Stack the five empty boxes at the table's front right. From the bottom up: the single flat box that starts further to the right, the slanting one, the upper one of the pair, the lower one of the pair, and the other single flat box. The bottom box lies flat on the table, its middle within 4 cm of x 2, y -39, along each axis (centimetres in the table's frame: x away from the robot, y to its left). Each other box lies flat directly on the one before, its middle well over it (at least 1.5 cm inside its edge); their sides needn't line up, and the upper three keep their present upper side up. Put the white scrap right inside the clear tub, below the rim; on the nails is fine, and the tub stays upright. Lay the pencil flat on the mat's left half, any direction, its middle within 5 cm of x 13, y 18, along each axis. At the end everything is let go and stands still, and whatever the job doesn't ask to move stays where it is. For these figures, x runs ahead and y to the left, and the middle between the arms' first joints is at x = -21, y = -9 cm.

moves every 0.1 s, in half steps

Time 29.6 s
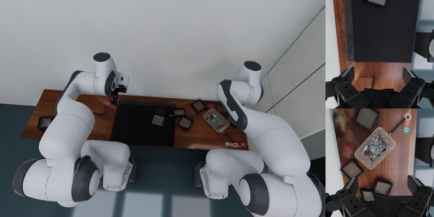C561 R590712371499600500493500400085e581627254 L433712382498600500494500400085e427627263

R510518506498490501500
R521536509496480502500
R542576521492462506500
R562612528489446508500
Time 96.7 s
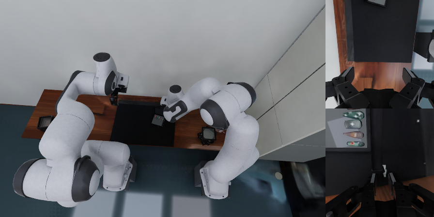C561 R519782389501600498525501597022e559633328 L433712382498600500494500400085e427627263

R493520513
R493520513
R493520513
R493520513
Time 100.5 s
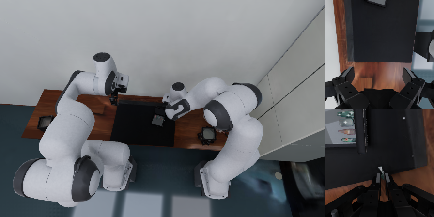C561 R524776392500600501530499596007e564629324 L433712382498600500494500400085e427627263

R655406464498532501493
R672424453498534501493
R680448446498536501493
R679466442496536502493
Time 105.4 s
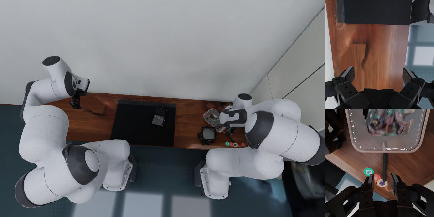C561 R616769350508597475576510564030e590619292 L383712376498600501495501400085e427627265

R508500494 L494502501
R504500495
hold
hold
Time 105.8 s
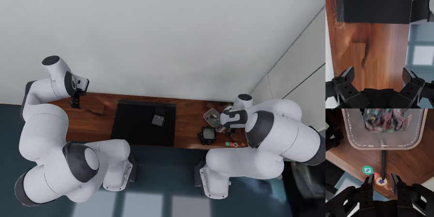C561 R618769350510596475577509563030e591619292 L382712376498600500494500400085e427626266

hold
hold
hold
hold
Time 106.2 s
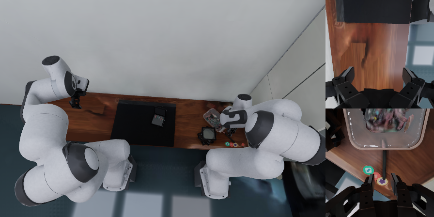C561 R617769349510596474577509563030e591619293 L382712376498600500494500400085e427626266

hold
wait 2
R504516498
R504536495500502500500
R508558494500504500500
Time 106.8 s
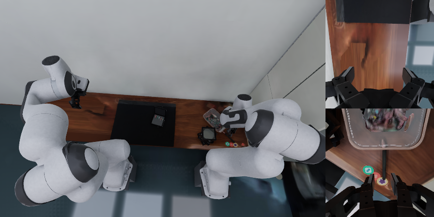C561 R618769349510596474577509563030e591619293 L382712376498600500494500400085e427626266

R508576494
R506574495
R505566497502502499500
R505546502
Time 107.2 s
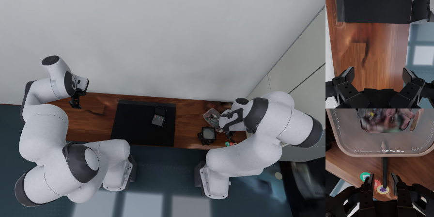C561 R618779348510596473578510562030e592621306 L382712376498600501494500400085e427626265

R507528505
R505518506
R504510507
R503510505
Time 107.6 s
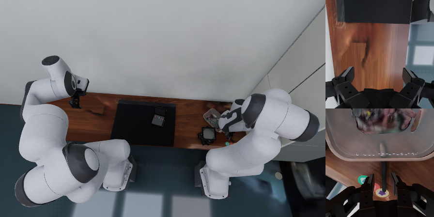C561 R618781348510596472578510562030e593622310 L382712376498600500494500400085e427626265

R503510505
R502510504
R502512504
R500512504
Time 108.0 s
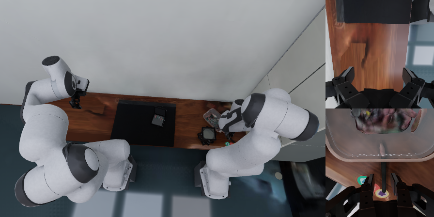C561 R619782348510596473578509562030e593622311 L382712376498600500494500400085e427626265

R500512504
R501512506
R501512506
R501512506504500503470
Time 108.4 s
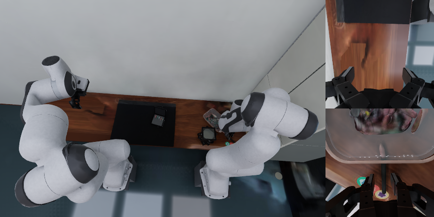C561 R619783348510596473578509562027e593623312 L382712376498600500494500400085e427626265

R500512504504500503470
R500510504504500503475
R500508504504500503485
R500508504504500503493
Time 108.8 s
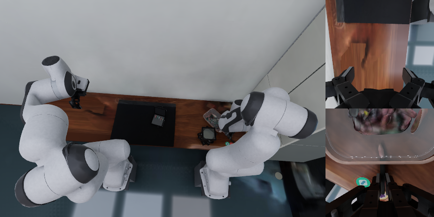C561 R619783348510596473578509562008e593623312 L382712376498600500494500400085e427626265

R499508503504500503493
R499508503504500503493
R499508503
R499508503
R499508503
R498508501
R501486497
R503474494
R512446485
R518420475
R523398466
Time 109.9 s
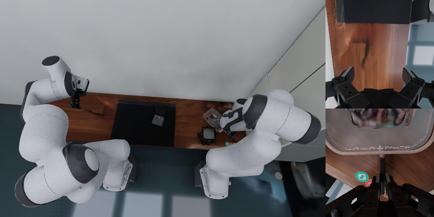C561 R621778347510595472579510561008e593621306 L382712376498600500494500400085e427626265

R522386459
R511412465506498503493
R499444471506498503493
R491476478505498502493
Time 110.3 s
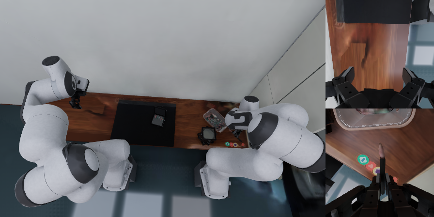C561 R625768345509596473579509560008e591619289 L382712376498600500494500400085e427626265

R489494479
R500500500500500500493
R500500500
hold
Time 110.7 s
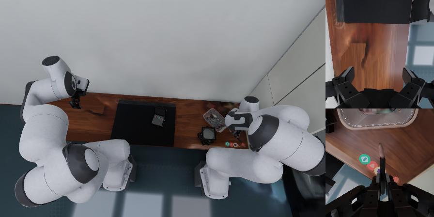C561 R624767344509596474579509560008e591619287 L382712376498600500494500400085e427626265

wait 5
R490486512
R482472525
R455448553
R432424577
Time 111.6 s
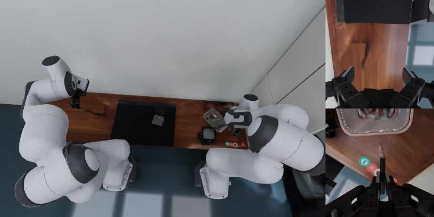C561 R622764348509596474580509560008e591619287 L382712376498600500494500400085e427626265

R395418593
R372422601
R351446594
R341466588
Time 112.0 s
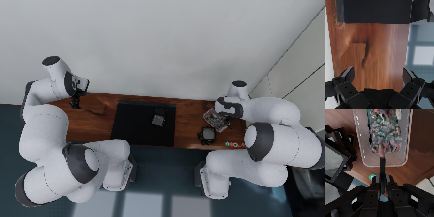C561 R607755363509597476579507560008e589619286 L382712376498600500494500400085e427626265

R334484576
R333496570494500501493
R328500559491500500493
R326502551491500500493
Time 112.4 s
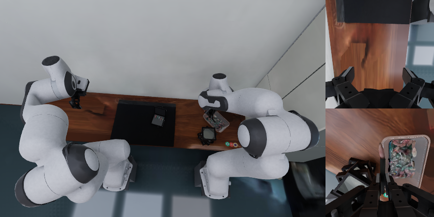C561 R578753375509597477579507561008e584619296 L382712376498600500494500400085e427626265

R320500540493502499493
R318500532493502499493
R315498523493502499493
R316496515493500499493
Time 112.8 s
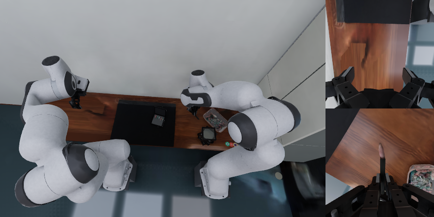C561 R551754380509597477579507561008e578621305 L382712376498600500494500400085e427626265

R316496511493500499493
R315494509494502501493
R314494507494502501493
R314494507493502499493
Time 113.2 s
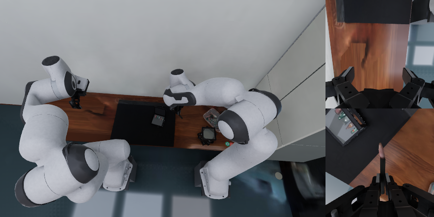C561 R523754381509597477579508561008e570624313 L382712376498600500494500400085e427626265

R312494508493502499493
R311496509493502499493
R309496510493502499493
R309496510495500498493
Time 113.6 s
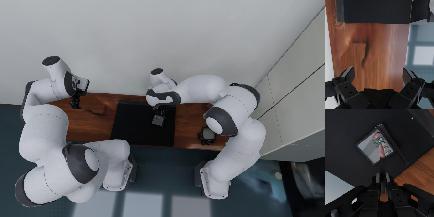C561 R499754381508597476579508561008e561628321 L382712376498600500494500400085e427626265

R309498510
R310498512
R321510515
R330520520
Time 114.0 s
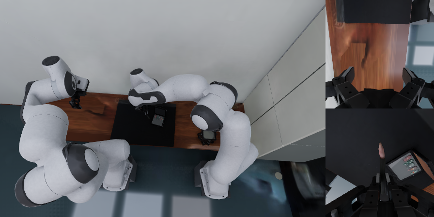C561 R471755380508597475579509561008e549638329 L382712376498600500494500400085e427626265

R357540521
R378554521
R413574519
R437584517
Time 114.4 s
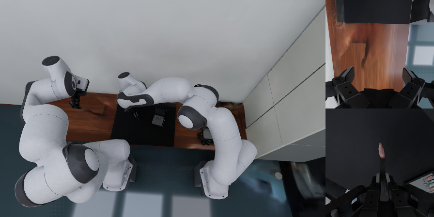C561 R452766381508596474579509561008e537653337 L382712376498600500494500400085e427626265

R457584516
R465580519
R469558519
R473540517
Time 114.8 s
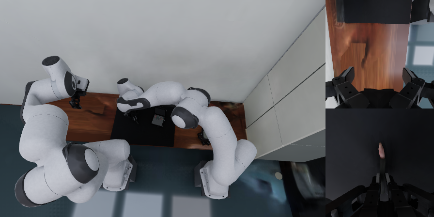C561 R449781381510596472579509560008e532663341 L382712376498600500494500400085e427626265

R477522517
R479510516
R482502514
R486502512
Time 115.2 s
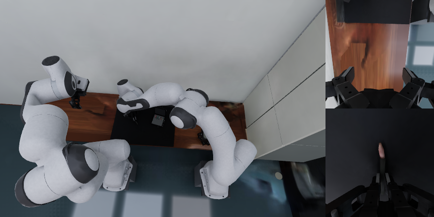C561 R448783382509596472579510560008e531666342 L382712376498600500494500400085e427626265

R488502511
R488502511
R488502511
R488502511
R488502511
R488502511
R488500511504498500519
R488498511504498500519
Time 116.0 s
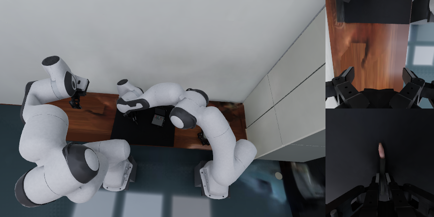C561 R447783382509596472579510560014e530666342 L382712376498600500494500400085e427626265

R489492510504498500517
R489484510504498500508
R494460510
R494438510
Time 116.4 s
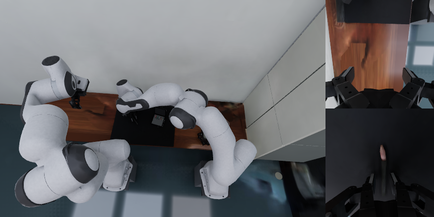C561 R447783382509596473579509560026e530667342 L382712376498600500494500400085e427626265

R496398509
R500358504
R504340498
R506338495
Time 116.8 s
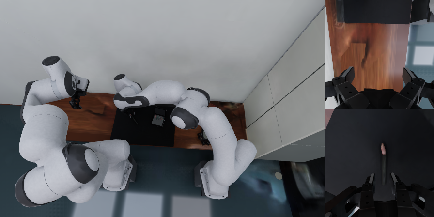C561 R445769385509596475579508561026e532662340 L382712376498600500494500400085e427626265

R509368491
R511398487
R511434487
R511458487
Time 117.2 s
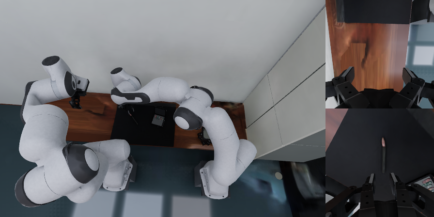C561 R445758385509597476579507561026e534657337 L382712376498600500494500400085e427626265

R510470488
R510472488
R510472488
R510472488
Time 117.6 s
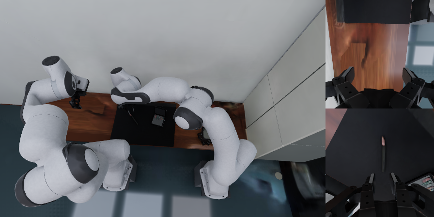C561 R445757384510597476579507561026e534656337 L382712376498600500494500400085e427626265

R508472489
R505476493
R503484494
R503494494
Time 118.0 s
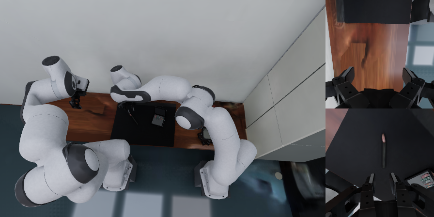C561 R446753384510596475579508561026e535655337 L382712376498600500494500400085e427626265

R502504495
R503508496
R502506499
hold
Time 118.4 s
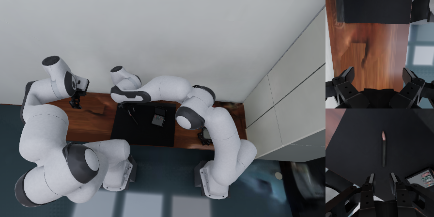C561 R446754383510596474579508561026e535655337 L382712376498600500494500400085e427626265

R497502504
R497500504
R497500504
R496500502
R496500502
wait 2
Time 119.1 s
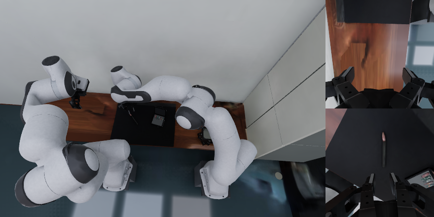C561 R446754383510596474579508561026e535655337 L382712376498600500494500400085e427626265

hold
hold
hold
hold
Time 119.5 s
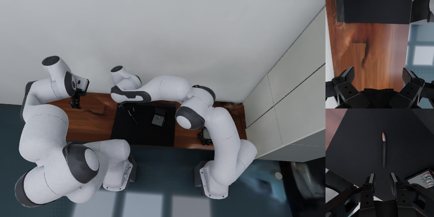C561 R446754383510596474579508561026e535655337 L382712376498600500494500400085e427626265

hold
hold
hold
hold
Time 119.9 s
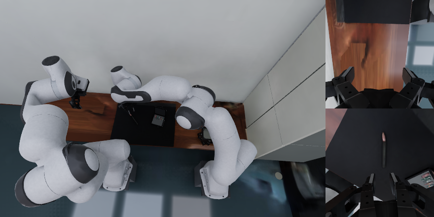C561 R446754383510596474579508561026e535654337 L382712376498600500494500400085e427626265

hold
hold
hold
hold
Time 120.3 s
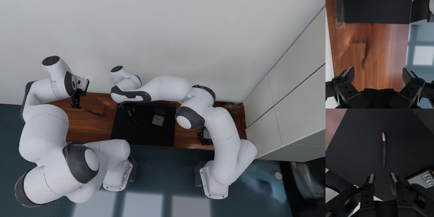C561 R446754383510596474579508561026e535654337 L382712376498600500494500400085e427626265

done
